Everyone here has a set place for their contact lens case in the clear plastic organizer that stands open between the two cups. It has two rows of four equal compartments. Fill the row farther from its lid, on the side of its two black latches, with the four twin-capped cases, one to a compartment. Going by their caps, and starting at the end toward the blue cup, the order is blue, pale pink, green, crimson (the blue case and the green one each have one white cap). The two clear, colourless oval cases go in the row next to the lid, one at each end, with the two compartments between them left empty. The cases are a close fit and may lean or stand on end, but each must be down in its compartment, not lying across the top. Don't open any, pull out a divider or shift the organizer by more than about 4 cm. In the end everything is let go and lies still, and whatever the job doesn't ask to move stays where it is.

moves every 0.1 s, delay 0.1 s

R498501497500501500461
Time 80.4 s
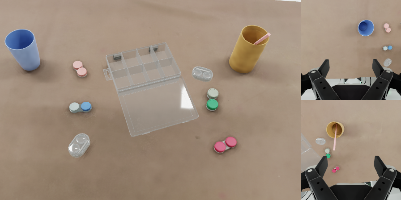C558 R596583385504599510598498479088e597540262 L399590382499600496600500494087e396541268

R496502495499503500461
R490513484497507501463
R483523474495512501481
R475541462494517502500
R469554451493521503500
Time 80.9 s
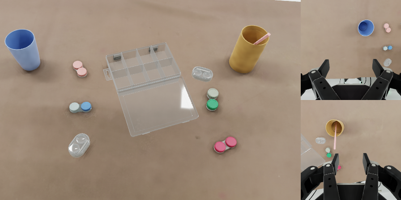C558 R593589381504600505596497471050e597540260 L399590382499600496600500494087e396541268

R466564444493523504500
R466569441494524505500
R467571440495525506500
R468571439496525506500
R468571440496526506500
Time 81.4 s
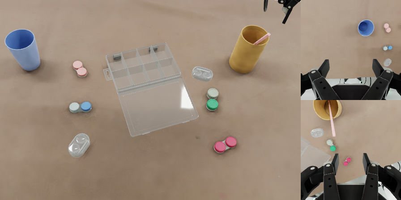C558 R581614364499600493584497446050e595538251 L399590382499600496600500494087e396541268

R468571440496526506500
R468570441497526507500
R468570442497526507500
R469569443498525507500
R469568444498525507500
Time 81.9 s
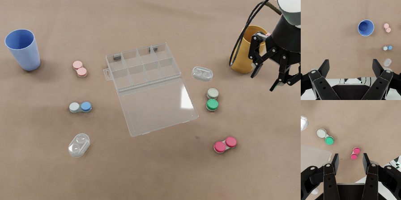C558 R570639347489599487567497426050e594538243 L399590382499600496600500494087e396541268

R472561449499524507500
R476555454499522506500
R483538466500517504500
R489524476501513503500
R493509487502509502500
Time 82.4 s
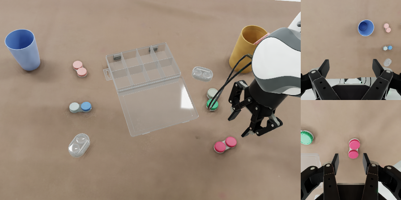C558 R560661331479597485547497412050e593538239 L399590382499600496600500494087e396541268

R496500493503506501500
R497496496503504501500
R497494497503504501500
R497495497503504501500
R497496496503503501500
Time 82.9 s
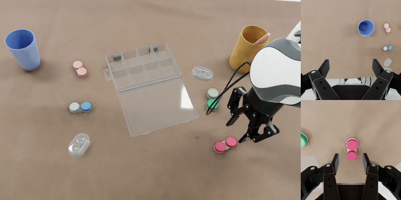C558 R559663330477596486544498410050e593538238 L399590382499600496600500494087e396541268

R498497496503502500500
R499497496
R499498498
hold
hold
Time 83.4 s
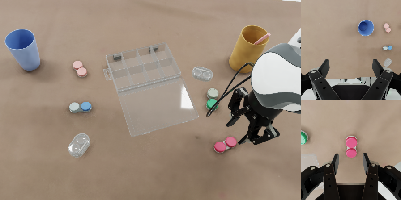C558 R559662329477597490542500409050e592538234 L399590382499600496600500494087e396541268

R499502502
R499502502
R499502502
R499502502
R499502502
R499502502
R499502502
R500508501
R500513501
R501521500
R501527499499500501500
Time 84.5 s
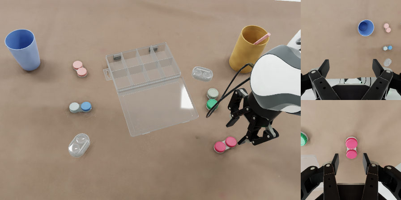C558 R559665329477597490541500409050e592538236 L399590382499600496600500494087e396541268

R501529498
R501528498
R500521499
R500516499
R499508499500497501500
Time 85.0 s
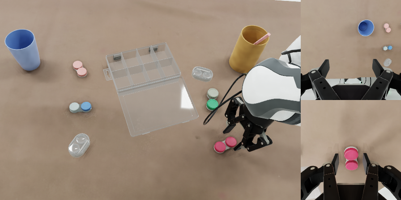C558 R559674329477597489539499408050e592538243 L399590382499600496600500494087e396541268

R500504499501497501500
R500500499501497501500
R500499500501497501500
R500499499501497501500
R500499499501497501500
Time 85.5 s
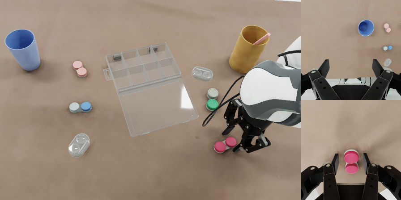C558 R559675329477597488539498408050e592538245 L399590382499600496600500494087e396541268

hold
hold
hold
hold
hold
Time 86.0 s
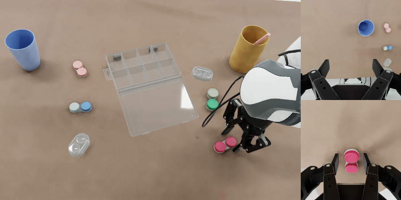C558 R559675329476596488542499409050e592538245 L399590382499600496600500494087e396541268

R501499499500500500460
R501499499500500499460
R501499499500500500460
R501499499500500500470
R500494500500500499472
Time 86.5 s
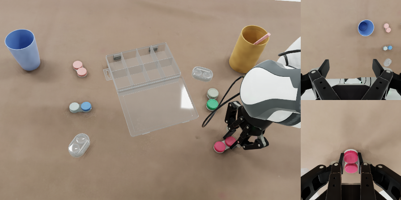C558 R559675329476596488542499409028e592538245 L399590382499600496600500494087e396541268

R500490500500500499472
R495473508502495497472
R491458516503491494490
R482444533506481489490
R476437547509474485490
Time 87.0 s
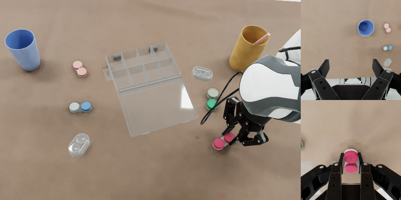C558 R557669331478597489547501412028e592538243 L399590382499600496600500494087e396541268

R469447560512469482490
R465461568513467481490
R462481573515465482490
R460497576515465484490
R458507580516464487490
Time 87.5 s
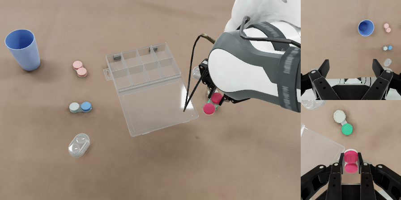C558 R544650352503600508583502444028e589539247 L399590382499600496600500494087e396541268

R457510582518463489490
R456510583519462492490
R456507583520461493490
R456505581521461496490
R457504581522462498490
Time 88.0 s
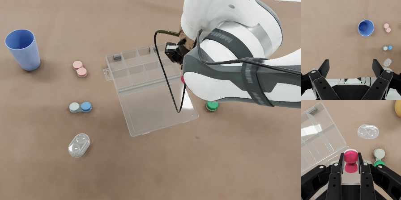C558 R530652375503594533599502485028e588542265 L399590382499600496600500494087e396541268

R461505575521465500490
R466506570519468501490
R476508555513477500490
R483508543509484500490
R490507530506491499490
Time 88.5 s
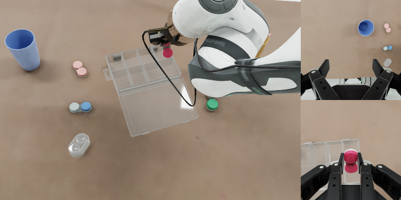C558 R517651395484584552597502526028e588547279 L399590382499600496600500494087e396541268

R495504521504495499490
R499504516503498499490
R501504514
R501505513
R502505513
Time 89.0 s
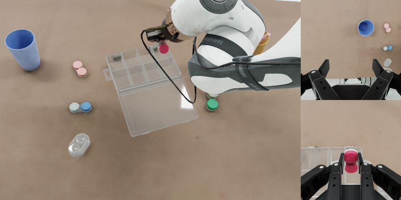C558 R515651399481582553595501531028e588549283 L399590382499600496600500494087e396541268

R501506512
R499505509
R498504505
R498502502
hold
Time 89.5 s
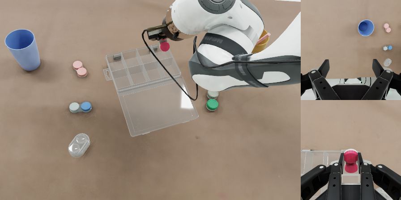C558 R515653402482582554595500532028e588551285 L399590382499600496600500494087e396541268

R500497498
R501497498
R502497498
R502498498
R503498498
R503498498
R503498498
R502498498
R502498497
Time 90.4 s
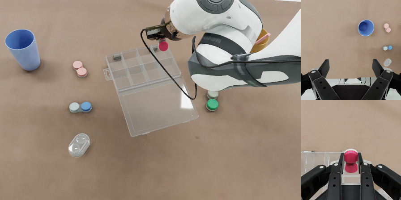C558 R514653403481582554595501531028e587551286 L399590382499600496600500494087e396541268

R502499497
R502501497
R503502497
R502502497
R502502497
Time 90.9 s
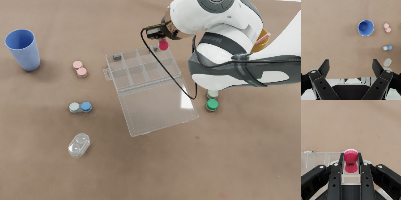C558 R514653402481582554595501531028e588551286 L399590382499600496600500494087e396541268

R502501498
hold
hold
hold
hold
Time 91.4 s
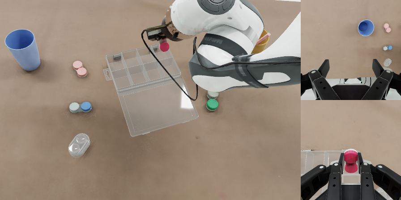C558 R515653402482582554595500531028e587551285 L399590382499600496600500494087e396541268

hold
R499506500
R499512500
R498520500
R496526500500499500490
R493529501
R491529503
R490524504
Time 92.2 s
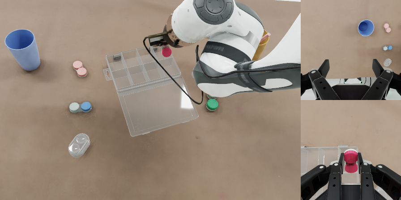C558 R517659400484582555595499530028e587552286 L399590382499600496600500494087e396541268

R491520505
R490514505
R490509506
R490506507
R490505507
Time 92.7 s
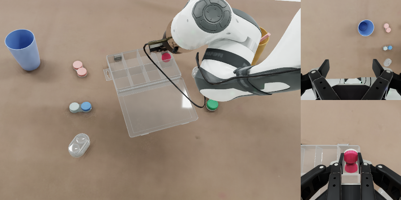C558 R517663400484583554595499530028e586553288 L399590382499600496600500494087e396541268

R490505507
R491505507
R493504507
R495503506
R497501504
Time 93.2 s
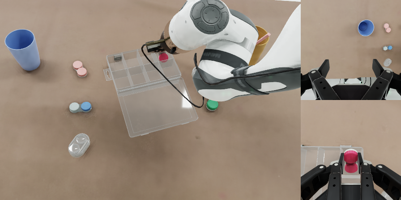C558 R515664401482582554595500532028e585554290 L399590382499600496600500494087e396541268

R499499502
R501498500
R501498498
R502498498
R502498498
R502498498
R502498498
R502498498
R502498498
R502498498
R502498498500500499533
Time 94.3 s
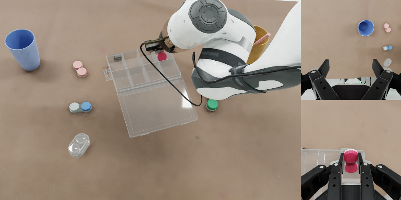C558 R514664402481582554595500532028e585555291 L399590382499600496600500494087e396541268

R502499497500500499533
R502494497499500499533
R501490496499500499522
R496485488495503498508
R491481479492505497500
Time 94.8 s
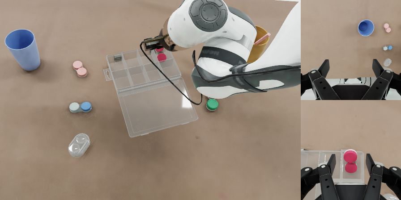C558 R514662402482582555595500531061e585554290 L399590382499600496600500494087e396541268

R479485461484509496500
R470490447479512495500
R462496436473515495500
R455499432471517496500
R450501431469518498500
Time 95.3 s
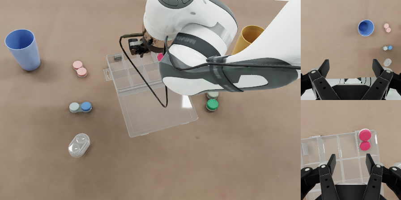C558 R505657384497593536599498513061e582551283 L399590382499600496600500494087e396541268

R447503432468519500500
R444506433467520503500
R441509434466521505500
R439511435465521507500
R438511434465521508500
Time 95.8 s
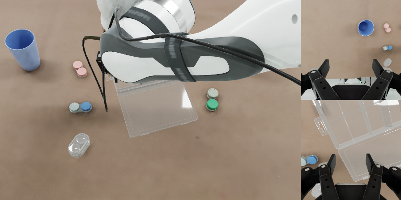C558 R489656357503600501599497487061e576553284 L399590382499600496600500494087e396541268

R437511433465521510500
R438510432466521512500
R442518436469519512500
R448525441471517512500
R459526456478513511500
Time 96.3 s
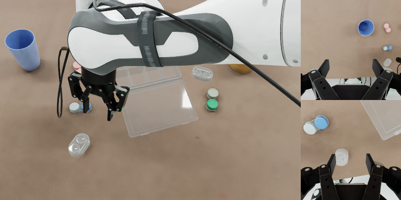C558 R472660336490595469594498465061e572559290 L399590382499600496600500494087e396541268

R468526469483510509500
R478517481489506507500
R484507487492504506500
R487500491494503505500
R488497492495502505500
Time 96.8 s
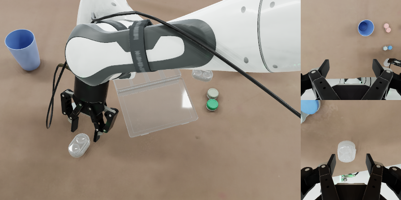C558 R466668328483589458590497457061e570563294 L399590382499600496600500494087e396541268

R489497493495502505500
R489497493495502505500
R491499495496501504500
R495501497497501503500
R497502499498500503500
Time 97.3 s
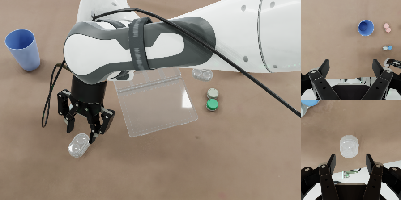C558 R463666326480588456589498455061e570563295 L399590382499600496600500494087e396541268

R499502500
hold
hold
hold
hold
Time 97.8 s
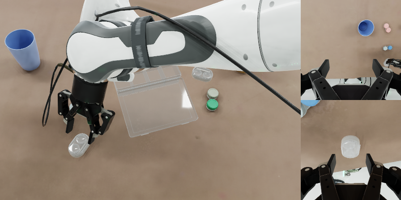C558 R463667326478586454589499455061e571564296 L399590382499600496600500494087e396541268

hold
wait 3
R501506499
R501512499
R500518499
R500521499
